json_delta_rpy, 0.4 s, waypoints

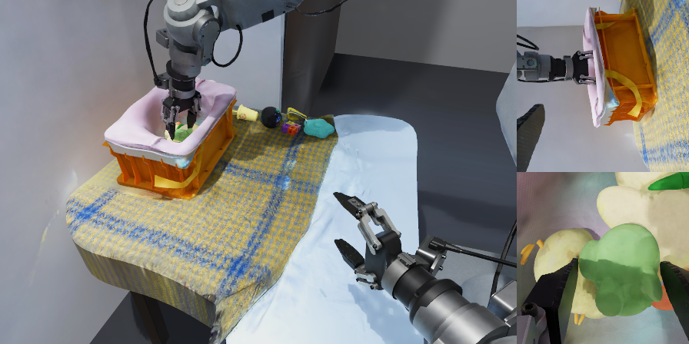R 699 -104 89, 20 -7 -98, -41 -91 -2, 55. L 289 169 190, 69 -70 -16, -16 7 -99, 88. Camera 291 561 601, 22 -73 -65, -96 -29 0

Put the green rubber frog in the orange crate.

{"right": {"position": {"x": -2.1, "y": -0.8, "z": 12.9}, "rotation": {"roll": 0.3, "pitch": 0.2, "yaw": -0.1}, "grip": 0.59}, "left": {"position": {"x": 0.0, "y": -0.1, "z": 0.1}, "rotation": {"roll": 0.1, "pitch": 0.0, "yaw": -0.2}}}
